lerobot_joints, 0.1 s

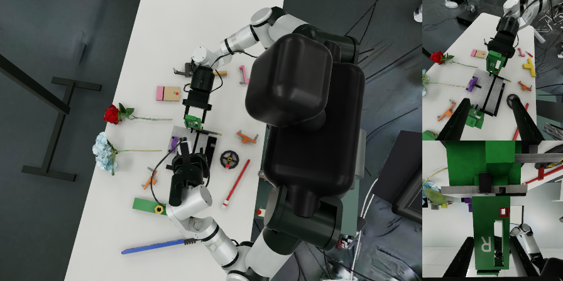R joints -43 -48 48 -69 -146 58 -26, 331 -74 197, 0 96 -27, -100 0 0, 59. L joints -23 42 -8 -128 70 74 116, 303 83 289, 19 -70 -69, -94 -34 9, 69. Camera 198 234 1250, 5 -22 -97, -98 -22 0
{"right_j1.pos": -42.5, "right_j2.pos": -48.0, "right_j3.pos": 48.1, "right_j4.pos": -69.1, "right_j5.pos": -145.5, "right_j6.pos": 58.4, "right_j7.pos": -26.0, "right_grip.pos": 67, "left_j1.pos": -23.0, "left_j2.pos": 41.7, "left_j3.pos": -8.4, "left_j4.pos": -127.5, "left_j5.pos": 70.2, "left_j6.pos": 74.5, "left_j7.pos": 116.0, "left_grip.pos": 79}

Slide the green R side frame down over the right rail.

{"right_j1.pos": -42.7, "right_j2.pos": -47.4, "right_j3.pos": 48.2, "right_j4.pos": -68.1, "right_j5.pos": -145.4, "right_j6.pos": 58.8, "right_j7.pos": -26.5, "right_grip.pos": 21, "left_j1.pos": -23.0, "left_j2.pos": 41.7, "left_j3.pos": -8.4, "left_j4.pos": -127.5, "left_j5.pos": 70.2, "left_j6.pos": 74.5, "left_j7.pos": 116.0, "left_grip.pos": 79}
